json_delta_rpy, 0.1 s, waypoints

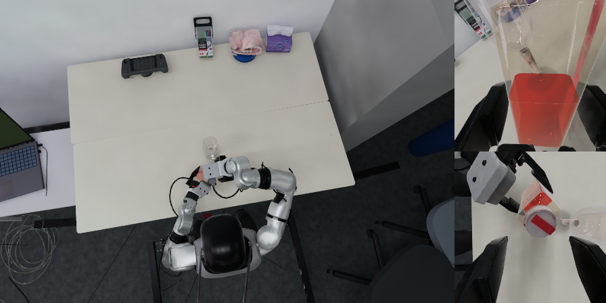R 267 -14 214, 13 41 -90, 99 2 15, 56. L 288 41 92, 80 -54 -28, -61 -69 -40, 56. Camera 79 -16 1238, 24 -4 -97, -17 -99 0

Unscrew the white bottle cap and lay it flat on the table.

{"right": {"position": {"x": 6.6, "y": 9.0, "z": -20.0}, "rotation": {"roll": 0.1, "pitch": -0.4, "yaw": -0.1}, "grip": 0.62}, "left": {"position": {"x": -0.7, "y": -0.5, "z": 0.4}, "rotation": {"roll": 0.1, "pitch": 0.0, "yaw": 0.2}, "grip": 0.62}}
